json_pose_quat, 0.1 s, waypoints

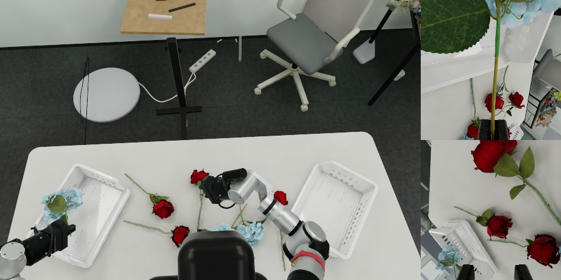R 426 -4 223, 20 58 -79, -67 -50 -54, 35. L 301 517 215, 57 -43 -70, 72 -15 68, 0. Camera 44 -10 1417, 46 -2 -89, -4 -100 0
{"right": {"position": [0.426, -0.004, 0.223], "rotation": [0.323, -0.866, 0.380, 0.025], "gripper": 0.035}, "left": {"position": [0.301, 0.517, 0.215], "rotation": [0.369, 0.750, 0.536, 0.113], "gripper": 0.000}}

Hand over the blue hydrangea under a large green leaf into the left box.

{"right": {"position": [0.427, -0.004, 0.222], "rotation": [0.326, -0.868, 0.374, 0.025], "gripper": 0.036}, "left": {"position": [0.301, 0.517, 0.195], "rotation": [0.367, 0.748, 0.542, 0.113]}}
